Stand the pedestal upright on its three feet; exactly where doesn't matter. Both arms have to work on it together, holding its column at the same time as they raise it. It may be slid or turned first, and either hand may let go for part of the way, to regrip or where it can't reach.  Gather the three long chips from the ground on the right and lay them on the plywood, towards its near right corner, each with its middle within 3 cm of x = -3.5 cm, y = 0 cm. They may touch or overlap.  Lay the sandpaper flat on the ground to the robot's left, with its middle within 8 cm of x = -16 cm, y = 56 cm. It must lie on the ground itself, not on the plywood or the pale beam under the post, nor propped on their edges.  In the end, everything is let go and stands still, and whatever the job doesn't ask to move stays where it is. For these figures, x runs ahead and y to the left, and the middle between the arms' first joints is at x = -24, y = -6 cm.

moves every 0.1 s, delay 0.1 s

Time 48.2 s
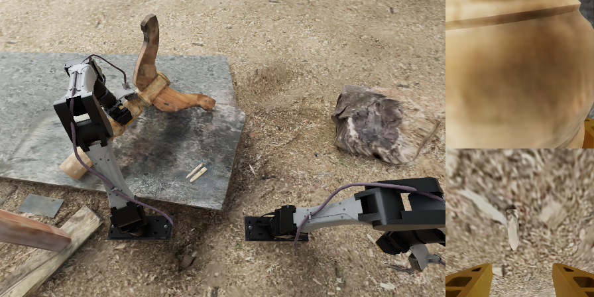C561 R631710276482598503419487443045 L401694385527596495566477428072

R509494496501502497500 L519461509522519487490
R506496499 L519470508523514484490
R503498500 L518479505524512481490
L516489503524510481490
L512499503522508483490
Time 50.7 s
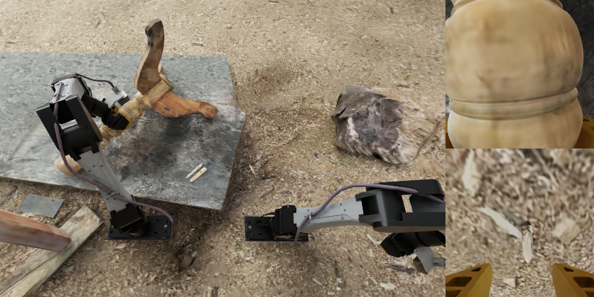C561 R635712274489599503417492445045 L402695385550584520562481424072

R484526502501501504500 L502509505504505502490
R485523502500501504500 L502509505504505502490
R486522502500501504500 L501509505504504502490
R485520503500501504500 L501509505504504502490
R484518503501501505500 L502509504504504502490
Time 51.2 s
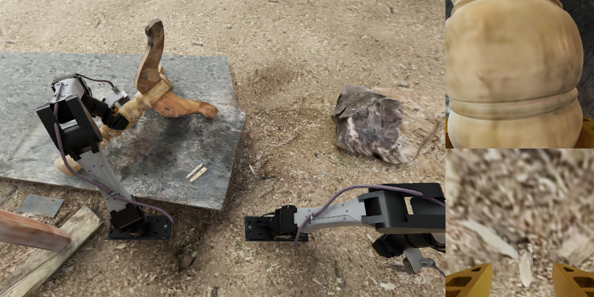C561 R634720274488599503416492446045 L402695385550584520562481424072

R484516503501500506500 L502509504504505502490
R485515503501500506500 L502509504504505502490
R487512502500500505500 L502509505504505502490
R487510502500500504500 L502509505504505502490
R487510502500500504500 L501509505504504502490
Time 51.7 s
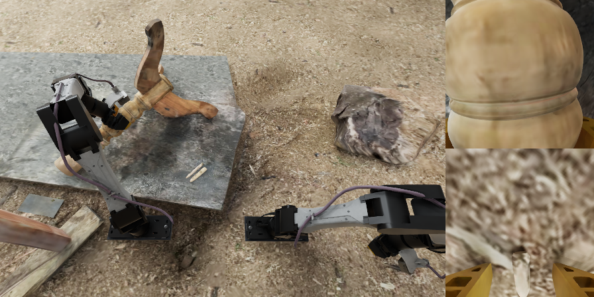C561 R632723274486599504417490446045 L402695385550584520562481424072

R487510502501500504500 L501509505504504502490
R487510503501500504500 L502509505504505502490
R487510503501500504500 L502509505504505502490
R487510502500500504500 L502509505504504502490
R487510502500500504500 L501509505504504502490
R487510502500500504500 L501509504504504502490
R487510502500500504500 L501509504504504502490
R487510503501500504500 L502509505504505502490
R487510503501500504500 L502509505504505502490
R487510503501500504500 L502509505504505502490
R490511502500500504495 L502509505504505502490
R493512501500500505495 L502509505504505502490
R493511502500500505490 L501509505504504502490
R494511502501500504490 L501509505504504502490
R494511502501500503490 L501509505504504502490
R494511503501500503490 L502509505504505502490
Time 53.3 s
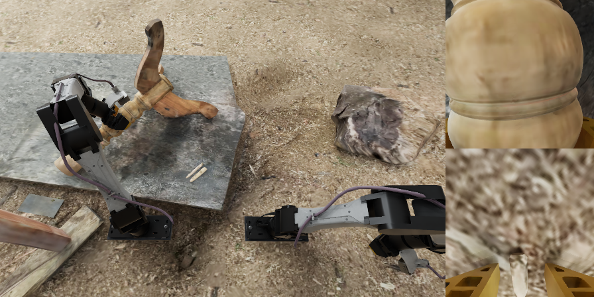C561 R632723274484599503417488446032 L402695385550584520562481424072

R494511503501500503490 L502509505504505502490
R494511504501500502490 L502509505504505502490
R494511504501500502490 L501509505504504502490
R493511504501500503491 L501509505504504502490
R491511504501500503493 L501509504504504502490
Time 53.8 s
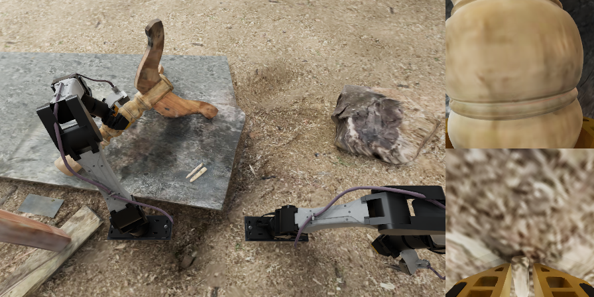C561 R632723274484599503416488446012 L402695385550584520562481424072

R491511505501500503494 L502509505504505502490
R491511505502500503495 L502509505504505502490
R491511505502500503495 L502509505504505502490
R491511505502500503495 L501509505504504502490
R499497502501500499505 L501507505504504502523
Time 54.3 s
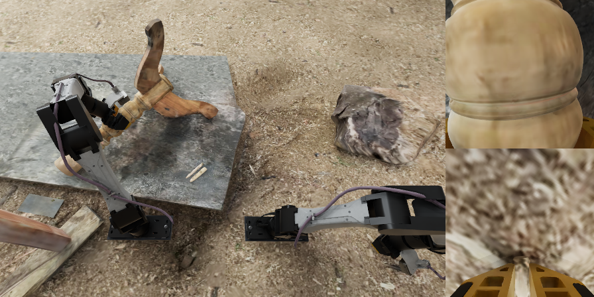C561 R632723274484599503416488446009 L402695385550584520562481424072

R507484500500500495500 L502505504504505502523
R505465503500495495500 L498492501505503504519
R502446507500490495500 L497475492504500504500
R494428518500477493500 L492452487508496507500
R489419528501465490500 L486431481512493510500
